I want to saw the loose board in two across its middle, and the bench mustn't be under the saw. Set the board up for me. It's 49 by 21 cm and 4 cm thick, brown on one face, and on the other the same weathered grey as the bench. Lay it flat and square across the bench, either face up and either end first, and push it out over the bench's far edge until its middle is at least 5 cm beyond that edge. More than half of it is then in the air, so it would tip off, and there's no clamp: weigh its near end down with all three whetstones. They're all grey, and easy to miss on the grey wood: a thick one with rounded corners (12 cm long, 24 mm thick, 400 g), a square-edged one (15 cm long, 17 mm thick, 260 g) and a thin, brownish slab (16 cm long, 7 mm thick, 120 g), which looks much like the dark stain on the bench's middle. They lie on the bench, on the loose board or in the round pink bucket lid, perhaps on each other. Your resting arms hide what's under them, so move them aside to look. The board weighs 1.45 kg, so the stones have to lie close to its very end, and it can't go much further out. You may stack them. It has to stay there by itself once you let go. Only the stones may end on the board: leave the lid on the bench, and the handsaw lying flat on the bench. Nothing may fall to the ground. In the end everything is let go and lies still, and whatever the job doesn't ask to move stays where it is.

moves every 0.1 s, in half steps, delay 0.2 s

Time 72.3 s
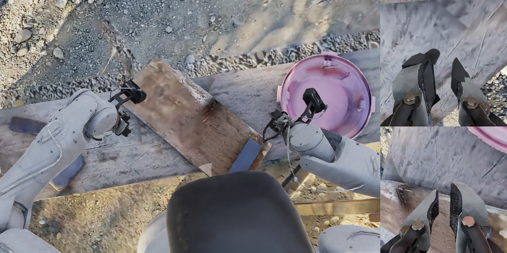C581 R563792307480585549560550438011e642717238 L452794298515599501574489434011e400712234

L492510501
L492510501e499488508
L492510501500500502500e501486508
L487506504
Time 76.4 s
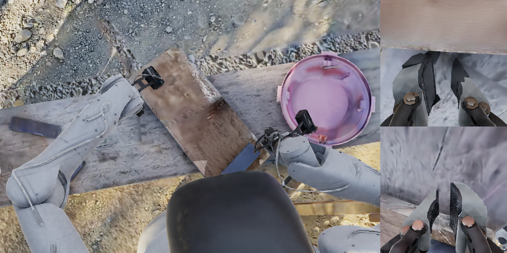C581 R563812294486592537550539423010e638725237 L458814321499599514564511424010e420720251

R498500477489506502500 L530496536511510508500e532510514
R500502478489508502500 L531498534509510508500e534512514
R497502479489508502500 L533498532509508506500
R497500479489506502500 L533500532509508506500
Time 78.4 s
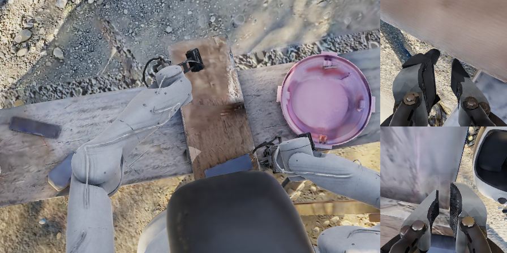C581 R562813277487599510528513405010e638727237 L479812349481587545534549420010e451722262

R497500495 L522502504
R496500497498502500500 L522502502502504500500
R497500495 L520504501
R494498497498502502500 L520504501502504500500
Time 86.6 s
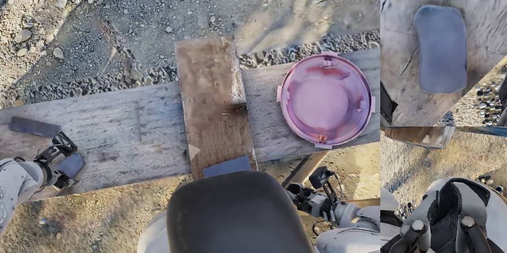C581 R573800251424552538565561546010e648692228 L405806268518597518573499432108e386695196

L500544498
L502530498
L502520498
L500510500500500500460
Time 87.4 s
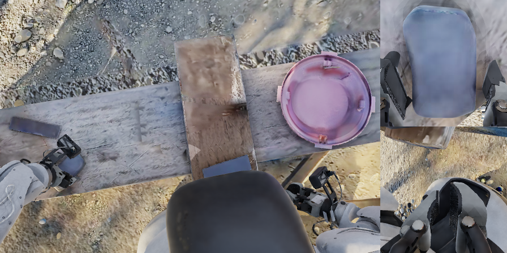C581 R573800251424552538565561546010e648692228 L404815267518597518573499432069e386699199

L502502500500500500460
L502502500500500500460
L502492500
L502482500
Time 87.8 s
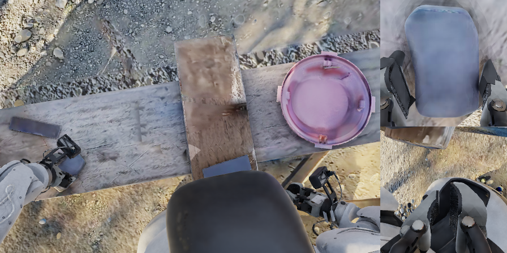C581 R573800251424552538565561546010e648692228 L404815267518597518573499432069e386699199

L500450502
L499420508
L498400514
L500396512
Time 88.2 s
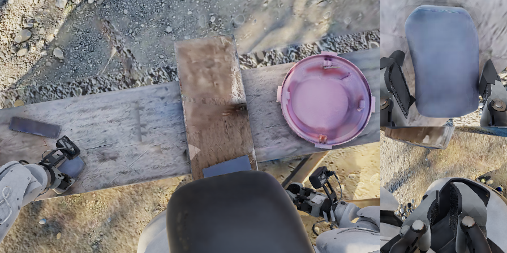C581 R573800251424552538565561546010e648692228 L404807266518597516573498432069e386695196

L500434512
L500474512
L501494504
L501496504
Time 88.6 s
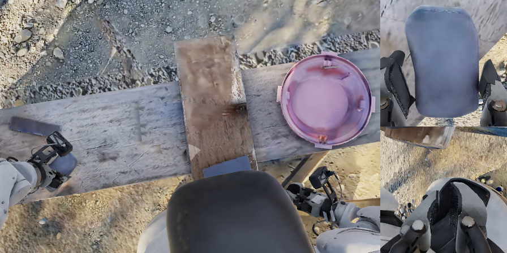C581 R573800251424552538565561546010e648692228 L404795267518597517573499432069e386689191

L501496504
L501496504
L501496504
L501496504
L501496504
L499496504
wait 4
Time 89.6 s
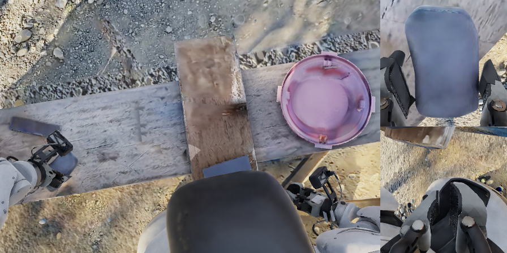C581 R573800251424552538565561546010e648692228 L405794267518597517573499432069e386689191

L530500501500504500490
L559500500500508500490
L575500501500512498490
L573500500500512500490
L573500500500510500490
L573498500500510498490
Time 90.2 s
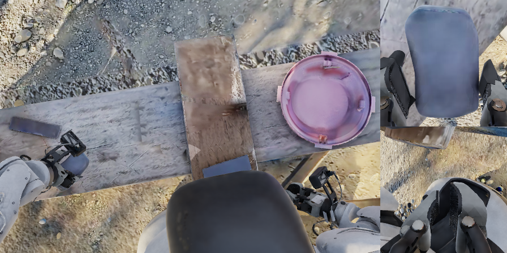C581 R573800251424552538565561546010e648692228 L418794267518597516568499427069e386691193

L571498500500512498490
L575500501502512500490
L573500500502510500490
L573500498500512498490
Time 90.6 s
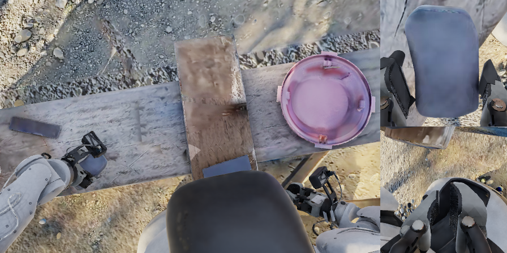C581 R573800251424552538565561546010e648692228 L430794268519597516564500423069e386694197

L576500497498512500490
L573500498500510500490
L575500499500512498490
L575500499500512498490
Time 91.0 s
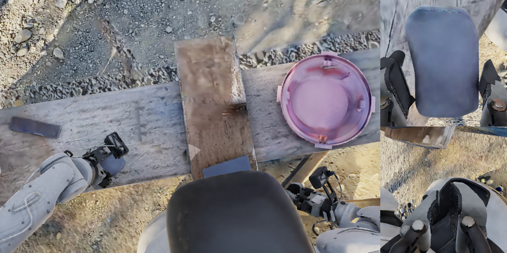C581 R573800251424552538565561546010e648692228 L444794268520597514558500419069e387700203

L573498498500510498490e513546531
L573498498500512500490e517550533
L578502497498512498490
L576500497498510498490
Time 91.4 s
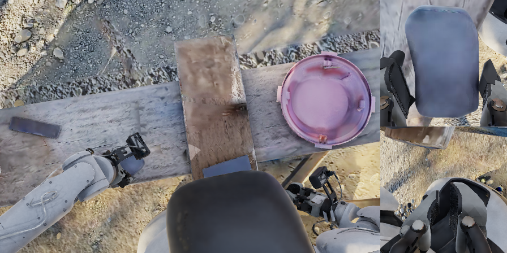C581 R573800251424552538565561546010e648692228 L457794268521597513553500415069e389707209

L572500496500510500490
L576498497500512500490
L574498497500512498490
L573500498500510498490
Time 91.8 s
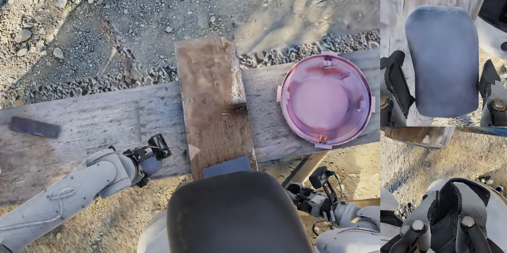C581 R573800251424552538565561546010e648692228 L472794268522597511546499411069e394716218

L573502498500510500490
L571500498500512498490
L571498500500510498490
L573500500500510500490
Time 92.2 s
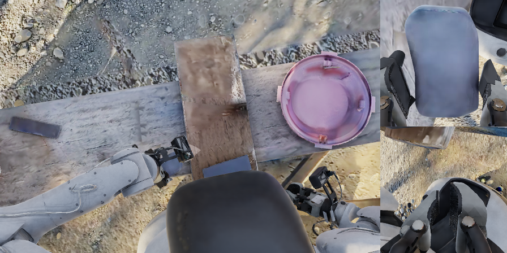C581 R573800251424552538565561546010e648692228 L486793268524597509540499408069e401723227

L573498498500512500490
L571500498500510500490
L573500498500510500490
L569500498500510500490e551500556
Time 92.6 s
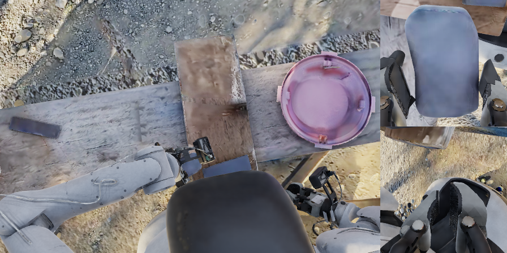C581 R573800251424552538565561546010e648692228 L501793268524597507533499406069e412728238

L571498498500510500490e553492558
L571498500502512500490
L569500498500512500490
L569504498500510500490
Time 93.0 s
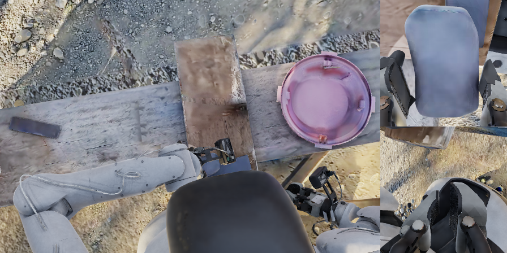C581 R573800251424552538565561546010e648692228 L513793268525597506527499404069e421729246

L573506498500510500490e565488546
L565504497500510500490e559480545
L538522503502508502490
L520542499
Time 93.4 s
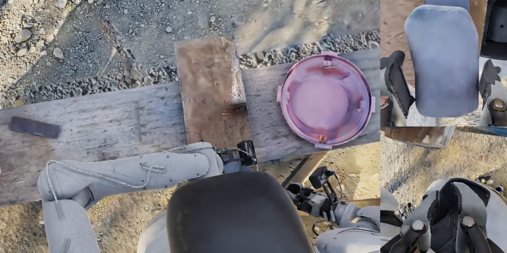C581 R573800251424552538565561546010e648692228 L527794268525597504520499402069e432729252

L509540495
L505528493
L503514496500502500534e503494507
L503506494500502500534e501490506
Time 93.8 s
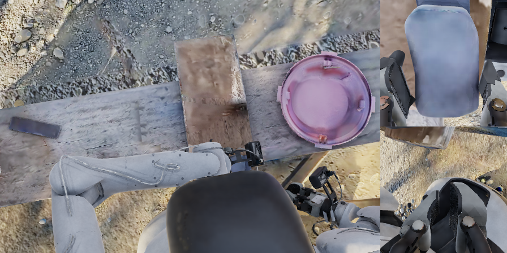C581 R573800251424552538565561546010e648692228 L529800269525597504519499402069e436729254

L502500498500500500529
L501502494500500500510
L501502496
L501502496
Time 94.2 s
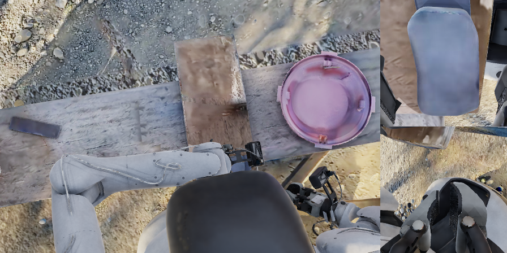C581 R573800251424552538565561546010e648692228 L530801268525597504519499402101e437728255

L499504496
L499504496
L499476496
L499448496
L502432500
L502434500
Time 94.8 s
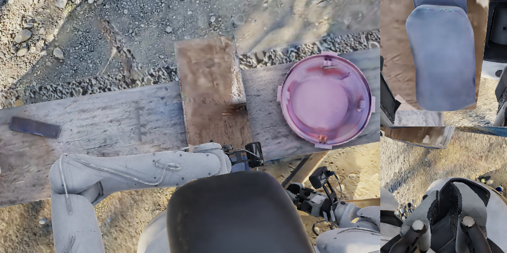C581 R573800251424552538565561546010e648692228 L530796268525597504519499402102e436727256

L500460500e499468518
L500488500e500478512
L496504499
L499504496
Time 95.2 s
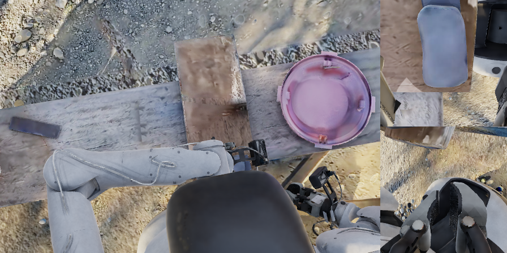C581 R573800251424552538565561546010e648692228 L530787268526597504519499402102e436722258

L499502496
L499502496
L499504496
L498504498
L498504498
L498504498
L498504498
L498504498
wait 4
L471500505498486502481
L441500510496472501481
L448498509496476501487
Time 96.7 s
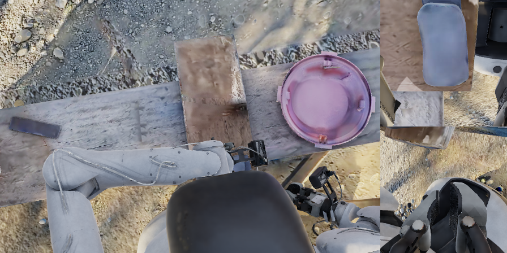C581 R573800251424552538565561546010e648692228 L528788268524597505523499403096e433721258

L448498509498476502500e457474492
L439496512498470502500e451468490
L443498512497478504500
L447498511498478502500
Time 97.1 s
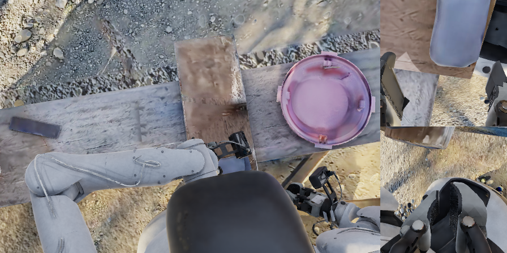C581 R573800251424552538565561546010e648692228 L516788271522597507542497409083e425719255

L439496514498470502500
L448496509496476501500e462478483
L448498507496478501500e463476481
L436496515498472502500
